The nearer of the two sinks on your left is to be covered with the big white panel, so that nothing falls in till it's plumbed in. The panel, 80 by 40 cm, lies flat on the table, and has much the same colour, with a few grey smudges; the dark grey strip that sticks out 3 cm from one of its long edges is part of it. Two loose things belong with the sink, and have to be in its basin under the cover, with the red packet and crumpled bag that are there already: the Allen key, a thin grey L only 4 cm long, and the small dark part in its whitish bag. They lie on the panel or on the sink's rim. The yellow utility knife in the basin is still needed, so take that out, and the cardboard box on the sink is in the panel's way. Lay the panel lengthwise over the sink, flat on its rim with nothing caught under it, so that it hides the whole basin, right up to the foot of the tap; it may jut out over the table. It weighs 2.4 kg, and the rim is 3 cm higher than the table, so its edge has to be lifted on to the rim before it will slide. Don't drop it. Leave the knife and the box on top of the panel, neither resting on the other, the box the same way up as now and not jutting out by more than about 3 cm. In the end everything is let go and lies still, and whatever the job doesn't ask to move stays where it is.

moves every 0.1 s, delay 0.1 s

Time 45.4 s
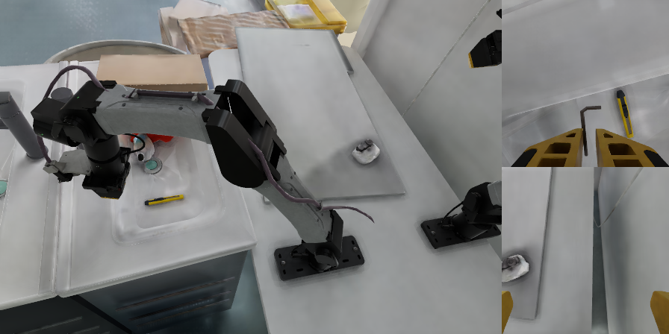C554 R647590399489589544597501523094 L443649335490600497499502600007

L516473527501494509494
L516473526502494509494
L518475526502493509494
L525476530501492508494
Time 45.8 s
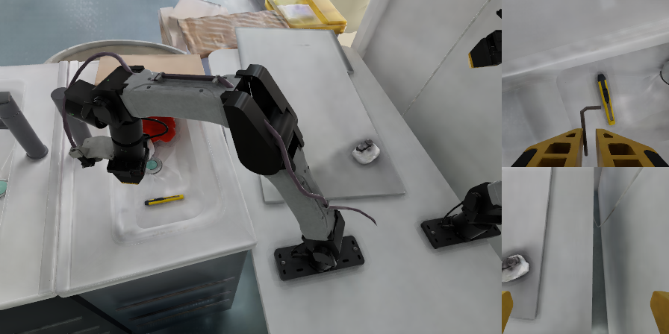C554 R647590399489589544597501523094 L450648343489599496496503600007

L517475526502494509494
L517477526502493509494
L519479526502492509494
L525481530502492509494
